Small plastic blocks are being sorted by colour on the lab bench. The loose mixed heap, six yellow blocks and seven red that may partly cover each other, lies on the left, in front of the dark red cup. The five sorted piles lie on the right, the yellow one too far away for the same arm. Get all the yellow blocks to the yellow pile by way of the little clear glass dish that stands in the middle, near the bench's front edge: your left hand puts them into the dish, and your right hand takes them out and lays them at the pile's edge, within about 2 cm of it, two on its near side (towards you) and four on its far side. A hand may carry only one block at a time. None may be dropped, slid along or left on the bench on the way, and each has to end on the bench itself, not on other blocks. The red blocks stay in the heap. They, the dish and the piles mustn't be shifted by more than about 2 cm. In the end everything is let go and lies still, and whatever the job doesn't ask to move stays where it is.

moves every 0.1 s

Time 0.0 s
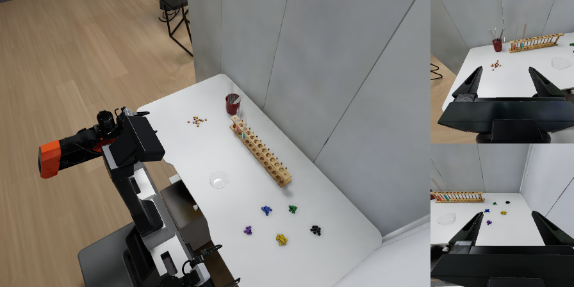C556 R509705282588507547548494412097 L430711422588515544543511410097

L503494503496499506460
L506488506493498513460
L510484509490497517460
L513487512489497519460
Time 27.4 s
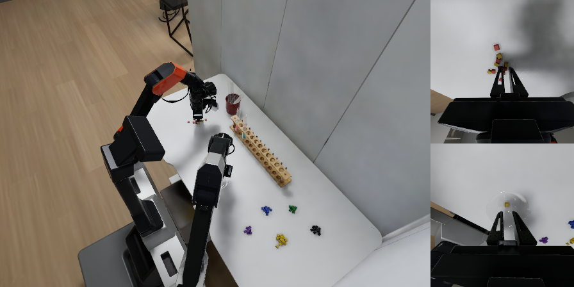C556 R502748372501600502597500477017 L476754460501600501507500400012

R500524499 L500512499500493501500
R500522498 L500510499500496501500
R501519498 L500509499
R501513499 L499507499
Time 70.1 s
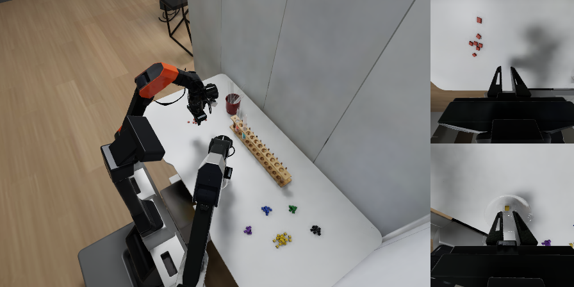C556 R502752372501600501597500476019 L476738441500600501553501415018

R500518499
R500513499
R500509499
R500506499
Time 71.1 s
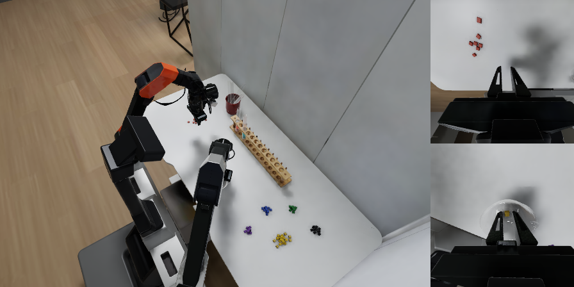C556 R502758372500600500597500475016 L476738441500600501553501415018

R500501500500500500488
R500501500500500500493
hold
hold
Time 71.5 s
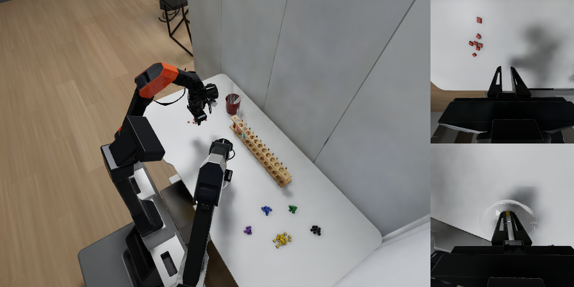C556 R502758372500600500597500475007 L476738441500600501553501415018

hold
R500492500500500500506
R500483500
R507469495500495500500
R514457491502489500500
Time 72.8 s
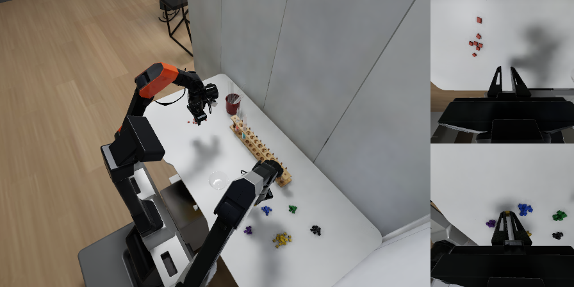C556 R541747341500600499595500530007 L476738441500600501553501415018

R554502457501487500500
R553503457501486500500
R549504461500486499500
R544505465500487499500
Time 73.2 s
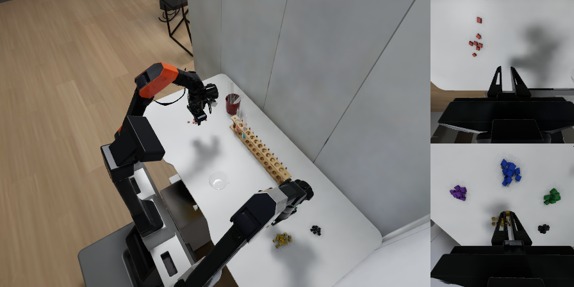C556 R560749325500600500586500551007 L476738441500600501553501415018

R530509476500493500500
R519512486
R508507495
R503502500
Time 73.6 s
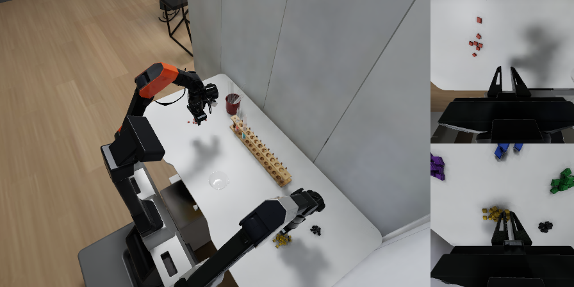C556 R566753320499600499584502554007 L476738441500600501553501415018

R501498501
R501497501
R501497501
R501497501
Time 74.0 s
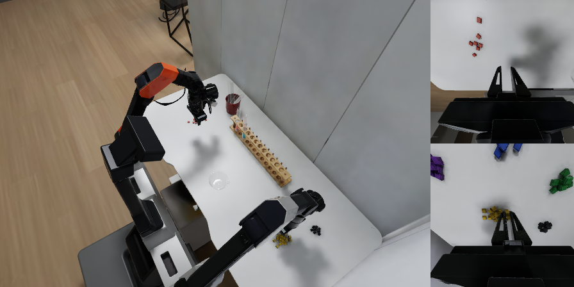C556 R566753320499600499584501554007 L476738441500600501553501415018

R501498501
hold
hold
hold
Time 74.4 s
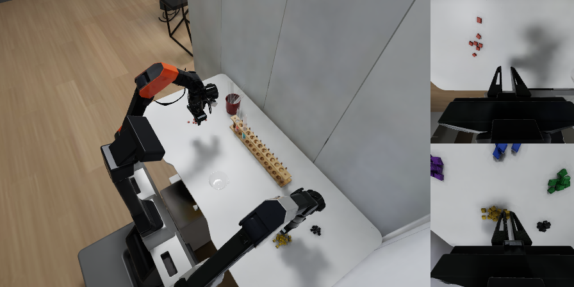C556 R566752320500600499584500554007 L476738441500600501553501415018

hold
R500505500
R500511501
R500513501
R498515500
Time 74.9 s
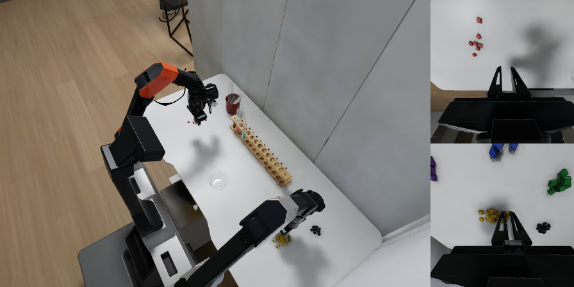C556 R567755320501600500584499554007 L476738441500600501553501415018

R498512500
R499510500
R499507500
R498506500
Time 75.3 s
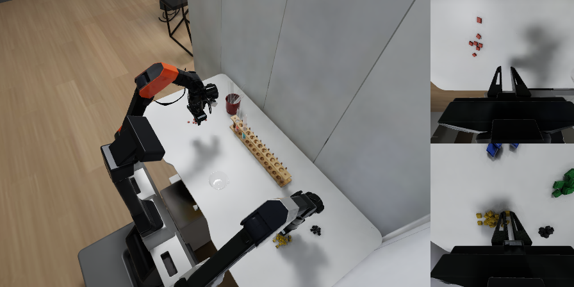C556 R567758320501600500584499554007 L476738441500600501553501415018

R498504500
R499503500
R499502500
R499502500
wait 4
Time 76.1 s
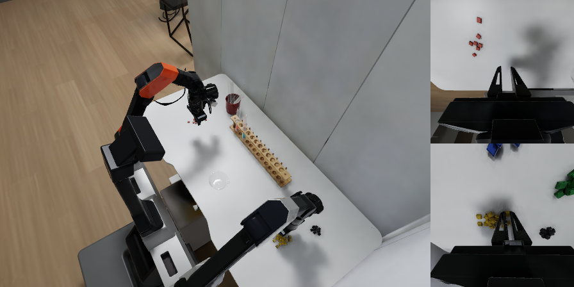C556 R567759320501600500584500554007 L476738441500600501553501415018

R499501501500500500514
R499500501500500500506
hold
hold
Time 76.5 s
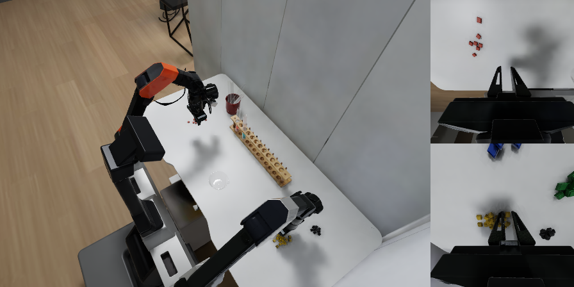C556 R567759320500600500584500554014 L476738441500600501553501415018

hold
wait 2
R500492500
R500484500
R500473497500509500500
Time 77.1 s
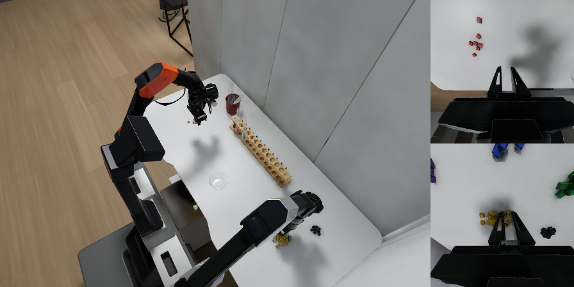C556 R566757320499600499584501554014 L476738441500600501553501415018

R500466495501517499500
R497467490501523498500
R494470484500527499500
R491474480500529500500
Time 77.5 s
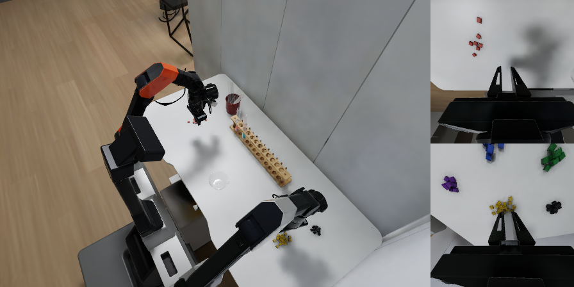C556 R564744316500600500598500520014 L476738441500600501553501415018

R490477479500529500500
R491480482500529500500
R493483485500529500500
R496491492500516500500
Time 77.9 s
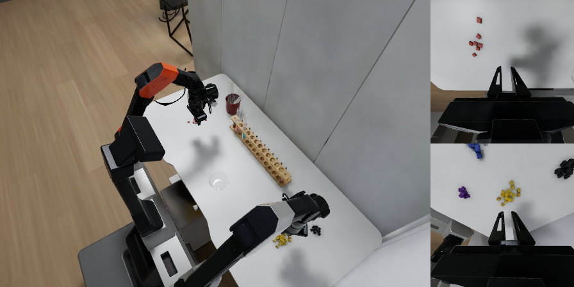C556 R562737310501600500598499480014 L476738441500600501553501415018

R498497496500504500500
hold
hold
hold
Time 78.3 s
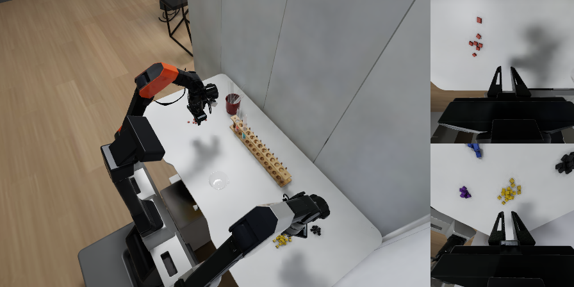C556 R561737310501600500598499478014 L476738441500600501553501415018

hold
hold
hold
hold
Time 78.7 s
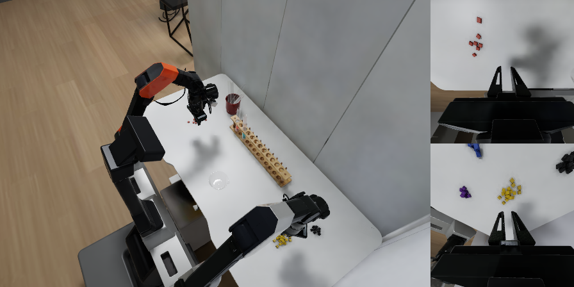C556 R561737310500600500598500478014 L476738441500600501553501415018

hold
hold
hold
hold
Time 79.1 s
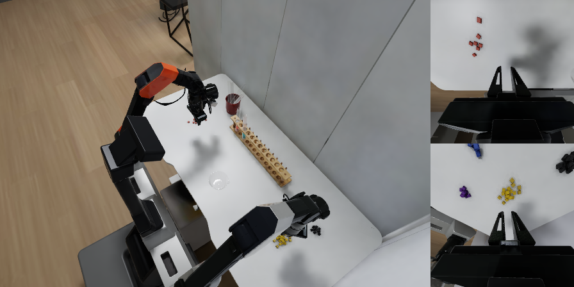C556 R561737310500600500598500478014 L476738441500600501553501415018

hold
hold
hold
